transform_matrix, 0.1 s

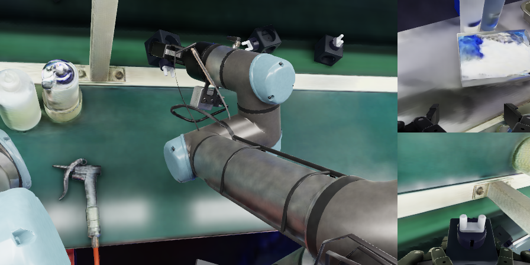R 466 -18 117, 39 58 -71, -37 81 46, 58. L 380 366 564, 49 0 -87, -1 -100 0, 88. Camera -5 0 862, 38 -16 -91, 23 -94 27
right matrix: -0.843 -0.371 0.389 0.466 -0.086 0.808 0.583 -0.018 -0.531 0.458 -0.713 0.117; gripper: 0.058
left matrix: 0.871 -0.007 0.491 0.380 -0.008 -1.000 0.000 0.366 0.490 -0.004 -0.871 0.564; gripper: 0.088

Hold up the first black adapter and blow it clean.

right matrix: -0.892 -0.230 0.390 0.467 0.045 0.812 0.582 -0.017 -0.451 0.537 -0.713 0.117; gripper: 0.019
